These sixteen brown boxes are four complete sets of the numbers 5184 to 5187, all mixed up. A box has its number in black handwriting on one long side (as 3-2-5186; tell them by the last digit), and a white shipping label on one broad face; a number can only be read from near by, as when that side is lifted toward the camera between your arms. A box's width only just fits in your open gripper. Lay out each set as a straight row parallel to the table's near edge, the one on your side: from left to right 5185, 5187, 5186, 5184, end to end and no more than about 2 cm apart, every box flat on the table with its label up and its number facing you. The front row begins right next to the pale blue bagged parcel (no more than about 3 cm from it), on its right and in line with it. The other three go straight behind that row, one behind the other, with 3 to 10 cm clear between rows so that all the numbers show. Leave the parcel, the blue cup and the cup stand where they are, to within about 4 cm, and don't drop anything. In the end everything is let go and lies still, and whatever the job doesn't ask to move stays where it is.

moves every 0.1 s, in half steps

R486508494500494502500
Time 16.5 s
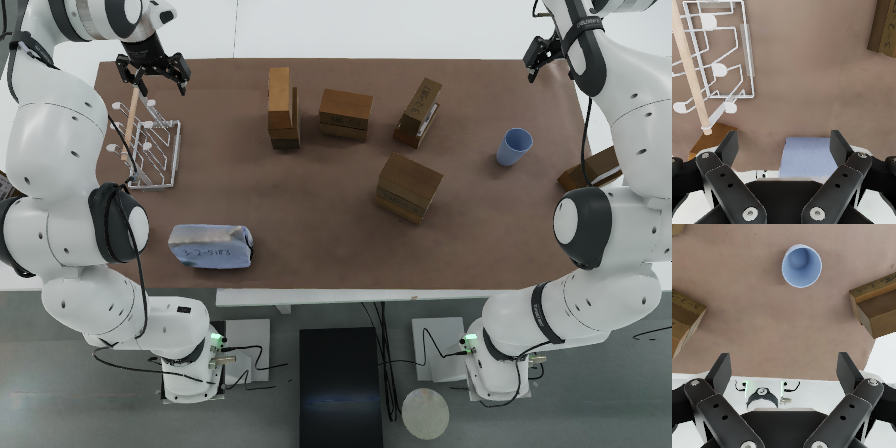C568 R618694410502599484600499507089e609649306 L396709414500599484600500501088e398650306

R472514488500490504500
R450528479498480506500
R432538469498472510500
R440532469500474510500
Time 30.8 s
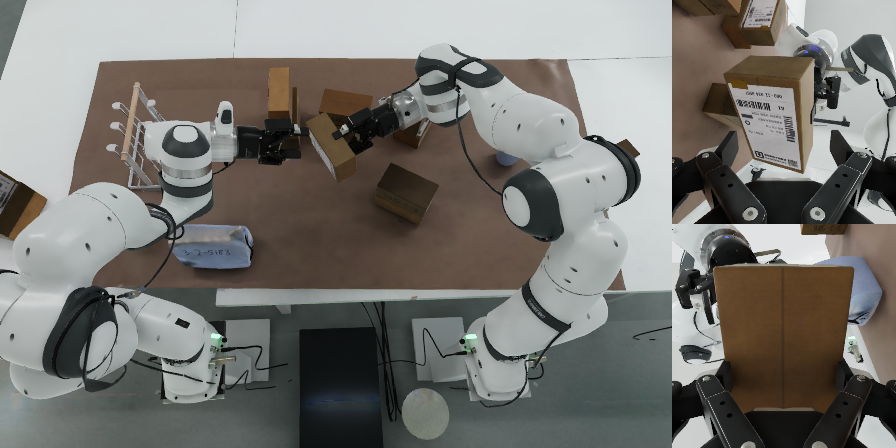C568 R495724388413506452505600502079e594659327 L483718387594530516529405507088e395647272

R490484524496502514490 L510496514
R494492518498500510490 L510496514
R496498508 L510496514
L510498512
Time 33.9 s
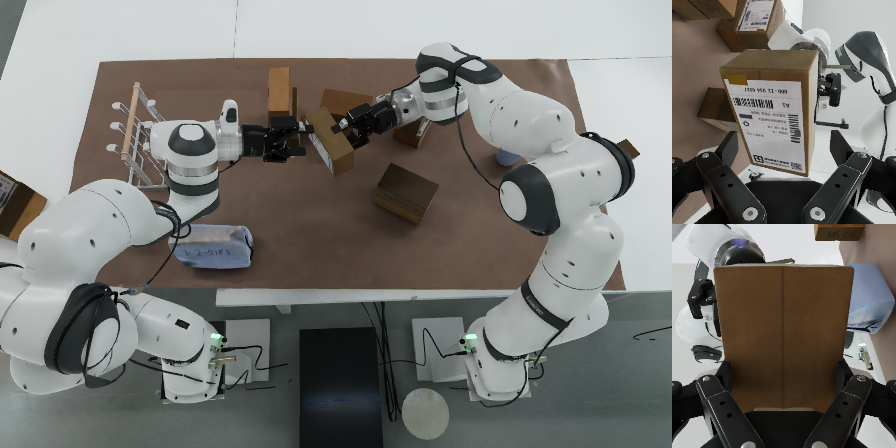C568 R494722391412500452500600500079e594661329 L486718389594529518529404506088e396647273

L540506508
L534512510
L524526512
L516540514
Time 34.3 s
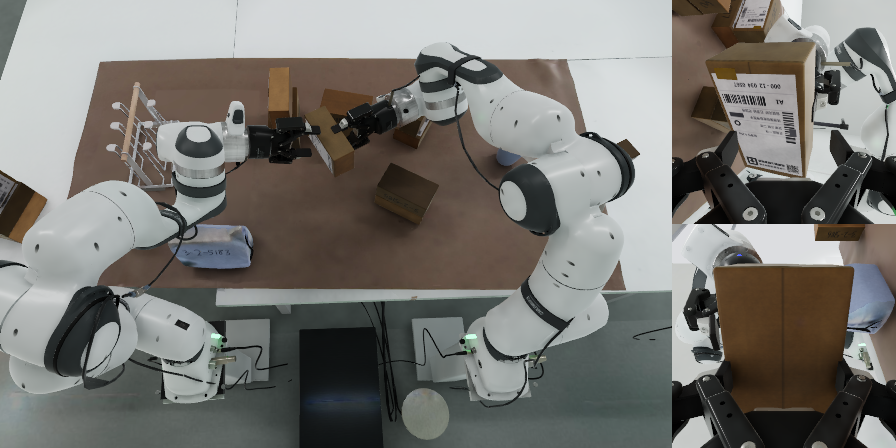C568 R494722391412500452500600500079e594661329 L489718388594529518528404506088e396647274

L514550516
L512558514
L512556510498502500500
L512552508498502498500
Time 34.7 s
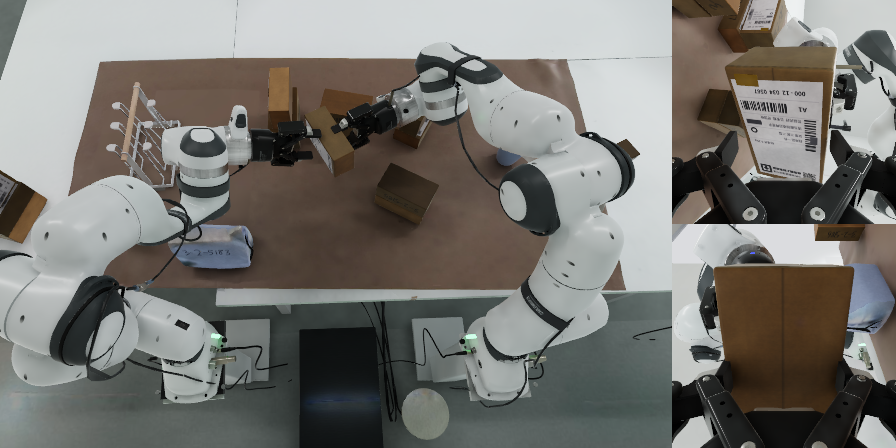C568 R494722391412500452500600500079e594661329 L489723389594529519528404506088e397647277

L514542506500502492500
L516534504500504486500
L520530502502506478500
L522530504502506474500
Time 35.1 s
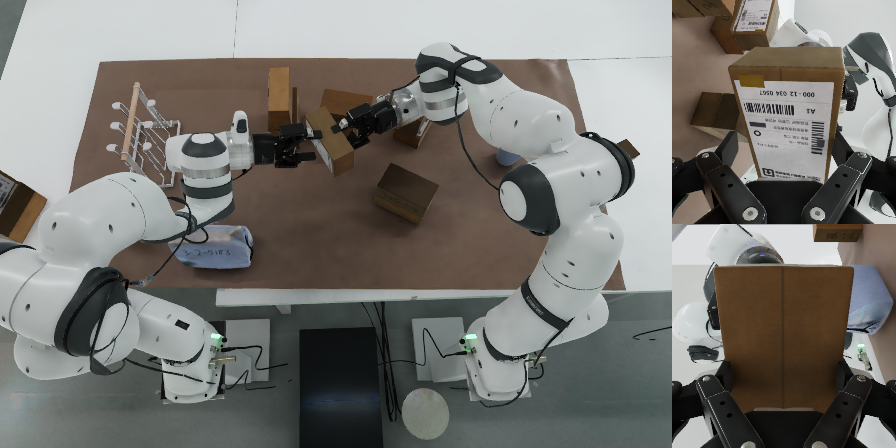C568 R493723391412501453500600500079e594661329 L491724390596521520521402504088e398647280

L522526506502504472500
L524522506502504472500
L524512506502504476500
L524504506502504478500
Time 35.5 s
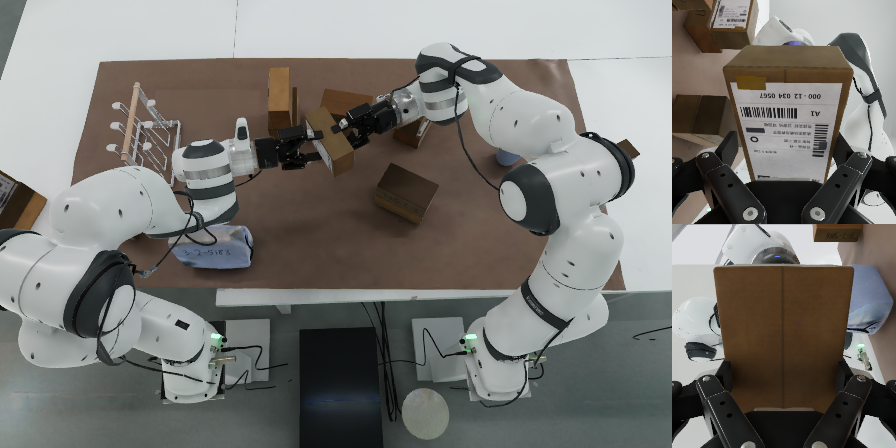C568 R493723391412501453500600500079e594661329 L493724390598507520507400502088e400646285

L522496506502504484500
L520490506502504488500
L514494508500504492500
L510498508500504494500
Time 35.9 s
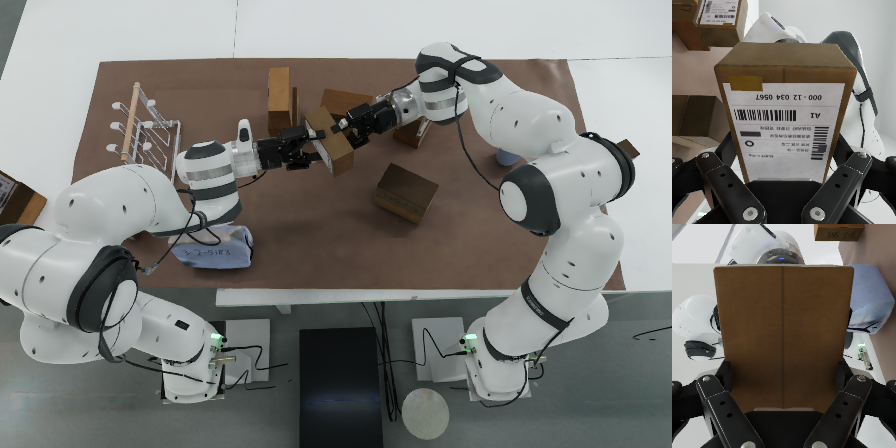C568 R493722391412501452500600501079e594660329 L495722390598503520502400501088e400647287

L510500510
L508502510
L510502510
L510502510
L510502510
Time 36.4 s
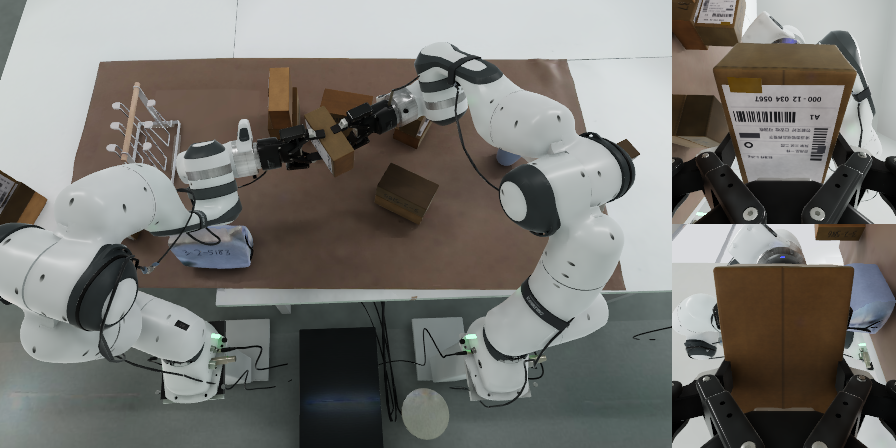C568 R493722390412500452500600501079e594660329 L495722390598501519501400501088e400647288

R502502502 L508504510
R502502502 L506504508
R502502502 L502504504
R502502502
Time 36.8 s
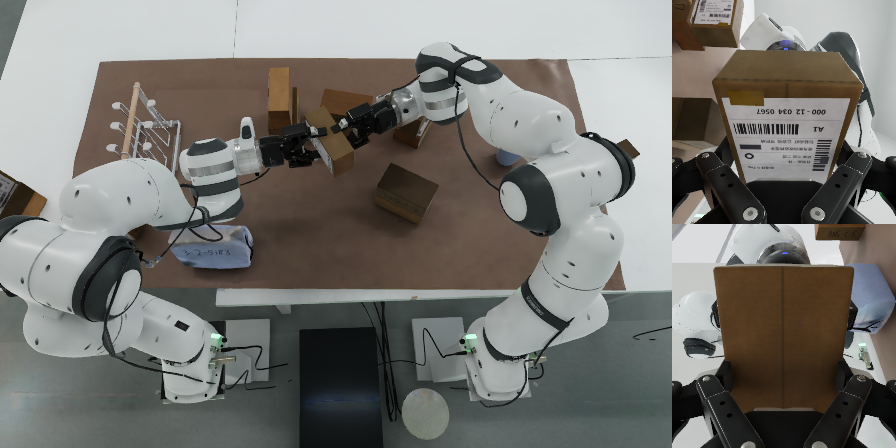C568 R493722390412500452500600501079e594660329 L496723391598500518500400501088e401647291

L498502496
L498500494
L498500494
L498500494
L498500494
L498500494
L498500494
L498500494
L498500494
L496500496
L498498496
L498498496
L498498496
L498496496
L498496496
L498496498500500500460
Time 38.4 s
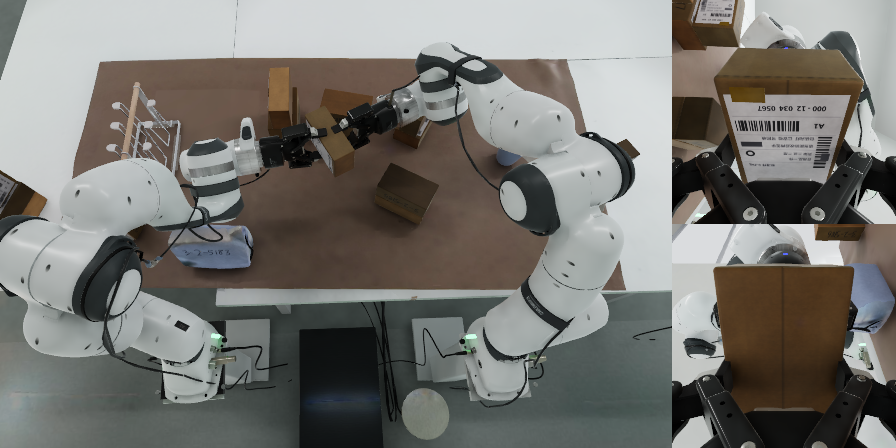C568 R494722391412500452500600500079e594661329 L496723391598500518500400501088e401647291

L500498498500500500460
L500500500500500500460
L500500500500500500460
L500500500500500500460
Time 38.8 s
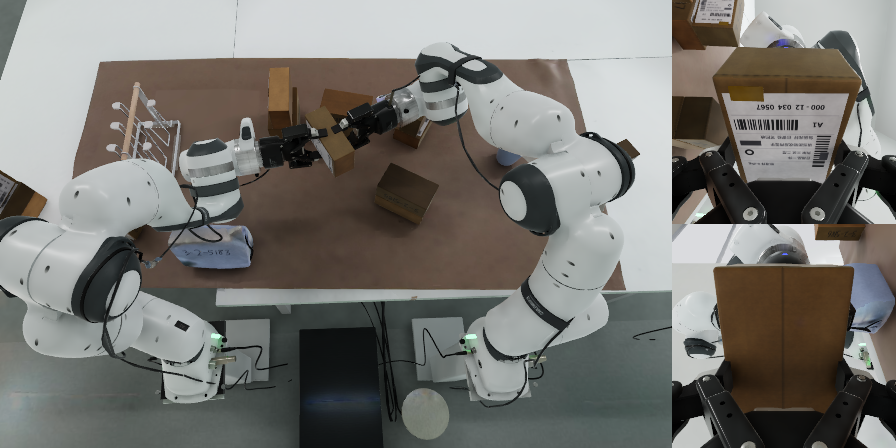C568 R494722391412500452500600500079e594661329 L496723391598500518500400501085e401647290

L500500500500500500460
R500500502500500498514
R500500502500500498510
R508500506500500498510
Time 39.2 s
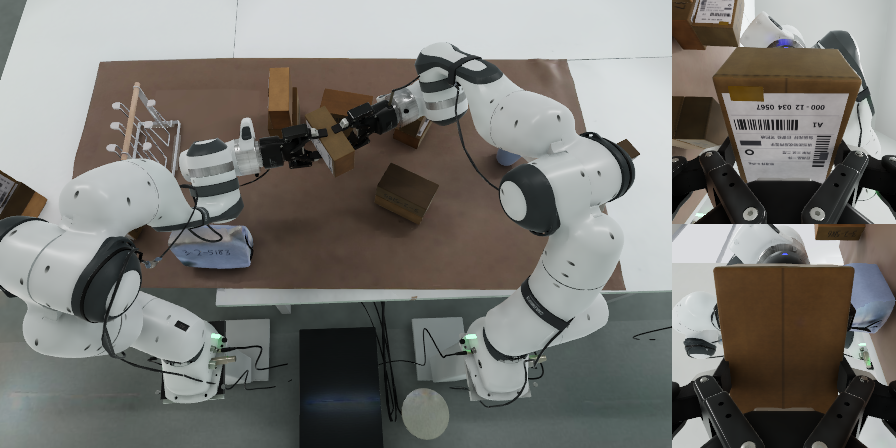C568 R494722391412500452500600500085e594661329 L496723391598500518500400501085e401647290

R514500510500500498508
R528500516 L492498500
R538500520 L486498498
R550500523504500492500 L478500496496500502490
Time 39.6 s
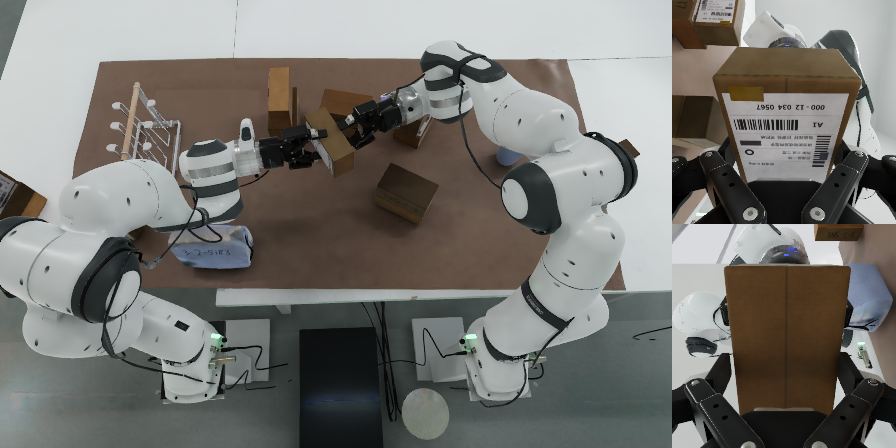C568 R497722392412500452500600500089e595660330 L496723390598501518500400502085e401647290

R558500525506500486500 L472504494490500506490
R558496521512500476500 L470510490482500510490
R558490515516500470500 L472514490472500514490
R554484505522500460500 L484520488464498520490
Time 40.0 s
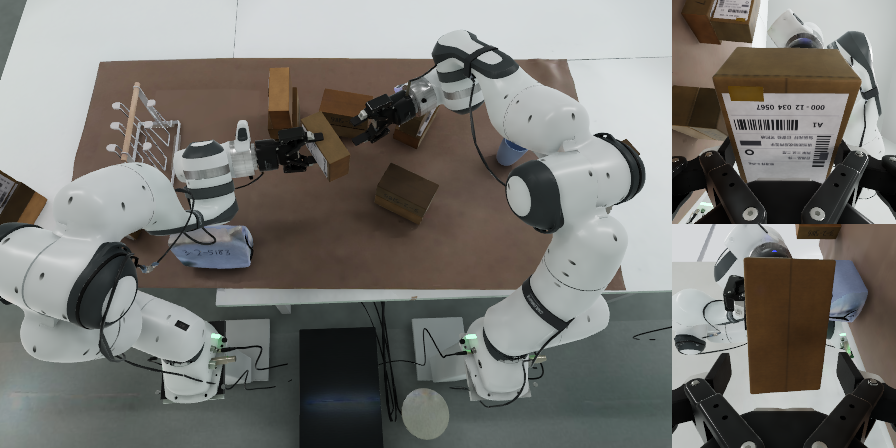C568 R506723396413511451510599505089e598659328 L493726389598507518506401509085e400647287

R550480499525502454500 L494524488458496525490
R548480499527504450500 L506526486454496527490
R546482497529506450500 L514528484452494527490
R546484499529506450500 L518528486452492527490
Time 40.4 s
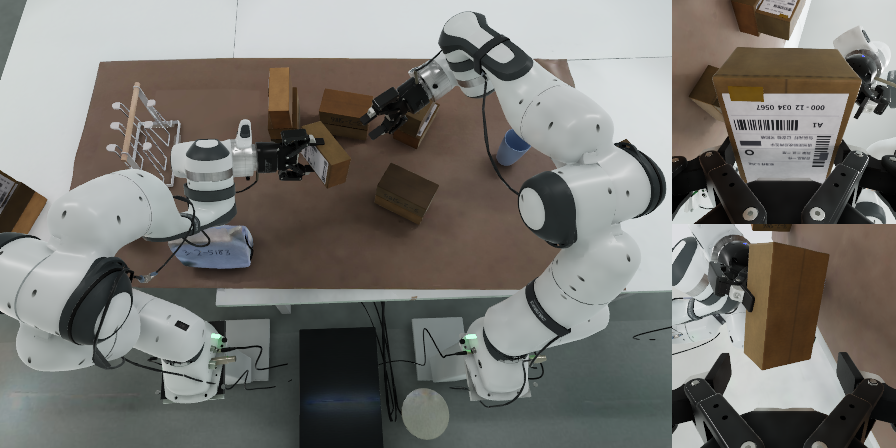C568 R514721396420537453533593518089e600654320 L492731386596524516518407531085e399646283

R546488499529506452500 L520528490452490529490
R546488499529506452500 L522528494452488529490
R546488501531506454500 L524526496452486529490
R546486501531506454500 L524526496454484529490
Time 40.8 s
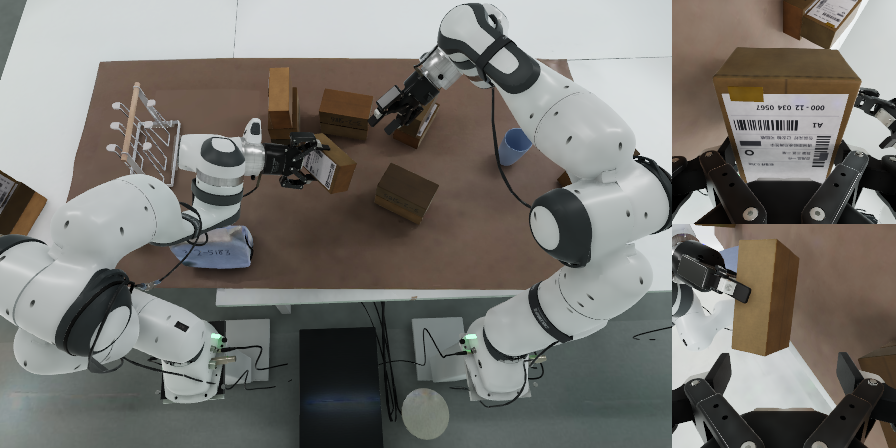C568 R522720396432562460555578529089e601651311 L494737383590542514530420553085e400647281

R548484501531504454500 L526528496454482529490
R548484499529504454500 L526528496456480529490
R546482499529504454500 L526530498456480529490
R544482501531504456500 L528532498458478529490
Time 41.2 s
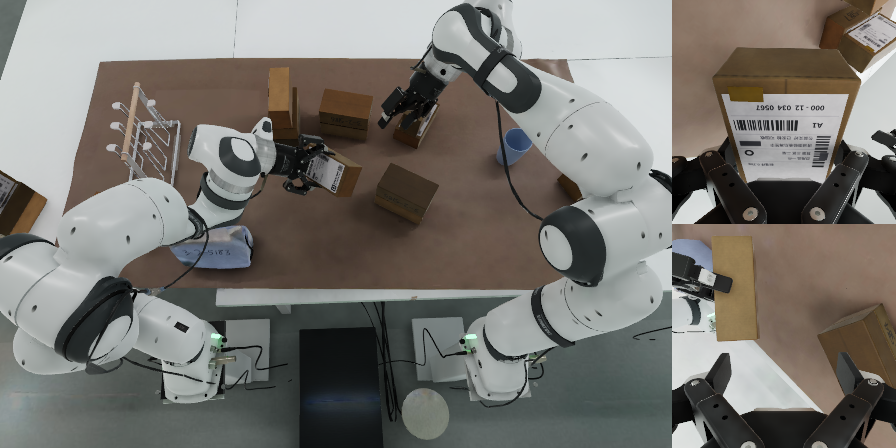C568 R531718396451582470572558539089e602648304 L495741381580558511535438571085e401647280

R542482501531504456500 L528536500458476529490
R542480501531502456500 L530540502458474531490
R542480499531502456500 L532544504460472530490
R542480499531502458500 L532546506460470530490
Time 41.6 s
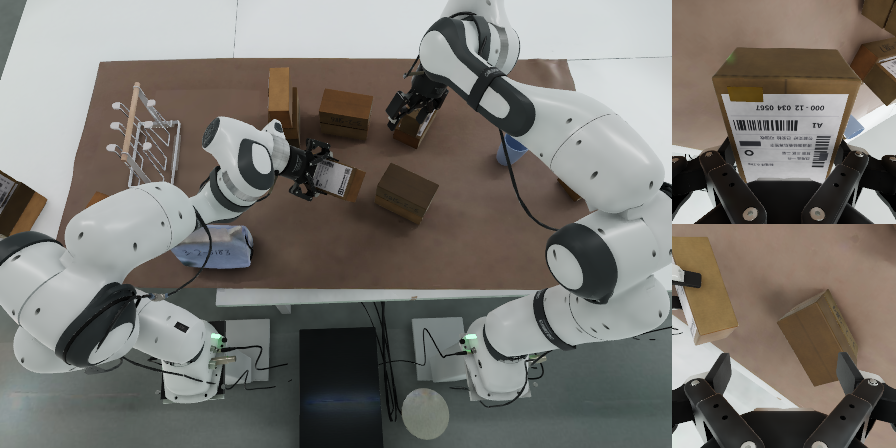C568 R539717396473594481583533545089e602647298 L497745377568573508534459585085e403647280

R540480502531502458500 L532548510462468530490
R536482500530502464500 L532548510462468530490
R532484500528500468500 L532548512464466530490
R524488498522500476500 L532548512466464530490
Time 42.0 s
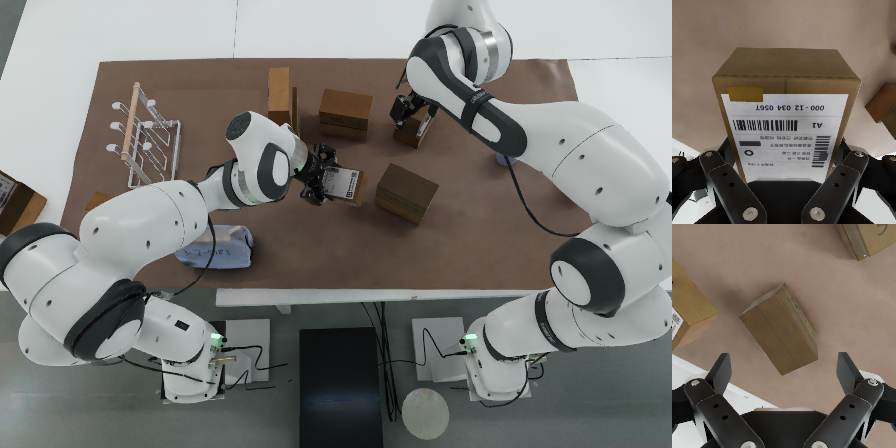C568 R545714397493600493588509547089e602646294 L499751375554584506525478594085e406647283

R520492496520500480500 L532548510466464530490
R512496494514500488500 L532548508470466528490
R506500492510500494500 L530544508472472524490
R502500490508500498500 L526538508476478518490
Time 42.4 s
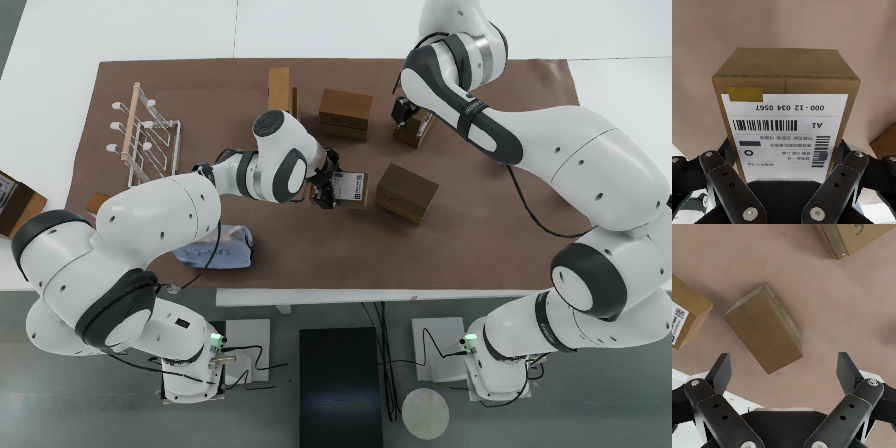C568 R547713398500600497588501548089e602646293 L501756374540592504511491599085e409647288

R502500490506500500500 L522534510480482512490
R500500490506500500500 L520532510482484510490
R500500492506500502500 L518532508484486510490
R500500494 L518526508486490508490
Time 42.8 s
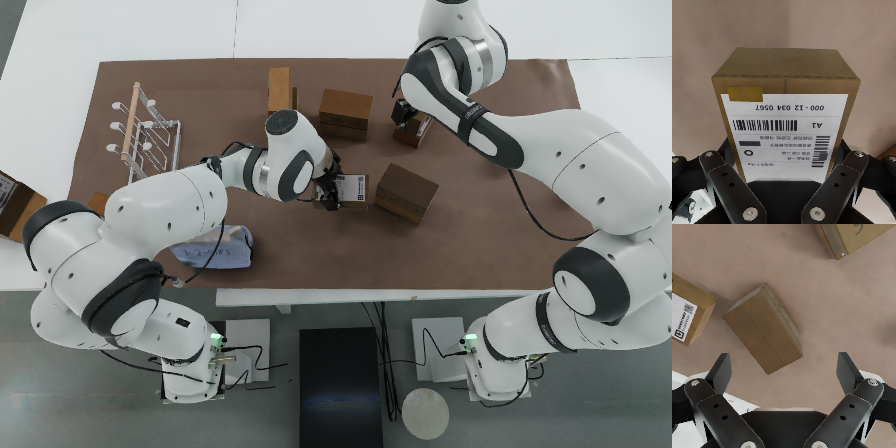C568 R547713397500600499588500548089e602646291 L502759374534594502505496600085e411648291

R500500496 L518526510488492506490
L516526510488494506490
L514522510490494504490
R500500504 L514518510490496502490
